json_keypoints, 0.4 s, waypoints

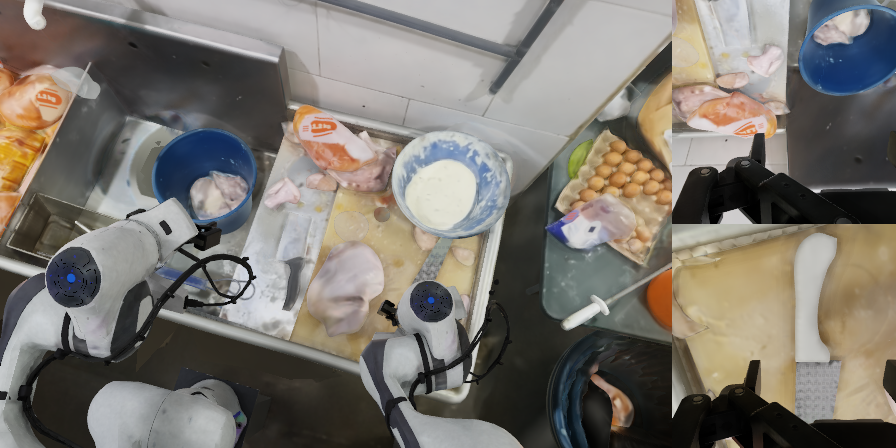R 305 -97 387, -1 -5 -100, 21 98 -5, 88. L 347 362 651, 50 1 -87, -1 100 0, 88. Camera 154 30 1518, 29 8 -95, 27 -96 0
{"right": {"points": [306.1, -91.4, 506.6, 293.4, -149.6, 389.2, 315.7, -44.3, 384.1]}, "left": {"points": [287.4, 360.4, 754.9, 346.3, 415.8, 651.0, 347.8, 307.4, 650.6]}}

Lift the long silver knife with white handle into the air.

{"right": {"points": [305.0, -89.3, 423.6, 295.5, -137.7, 306.0, 312.6, -53.1, 301.5]}}
